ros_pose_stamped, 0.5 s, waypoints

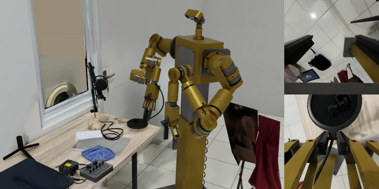R 305 17 53, 32 24 -92, 41 -91 -10, 18. L 353 472 105, 1 -2 -100, -1 -100 2, 91. Camera 947 1674 865, -33 -88 -34, -94 35 0
right_pose: {position: {x: 0.3051, y: 0.0168, z: 0.0528}, orientation: {x: -0.959, y: -0.195, z: -0.184, w: 0.088}}
right_gripper: {position: 0.0182}
left_pose: {position: {x: 0.3535, y: 0.4721, z: 0.1053}, orientation: {x: 1.000, y: -0.004, z: 0.006, w: 0.010}}
left_gripper: {position: 0.0910}

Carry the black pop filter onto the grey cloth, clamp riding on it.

right_pose: {position: {x: 0.4654, y: 0.0787, z: 0.0492}, orientation: {x: -0.943, y: -0.266, z: -0.177, w: 0.095}}
right_gripper: {position: 0.0000}
left_pose: {position: {x: 0.3537, y: 0.4721, z: 0.1053}, orientation: {x: 1.000, y: -0.003, z: 0.006, w: 0.009}}
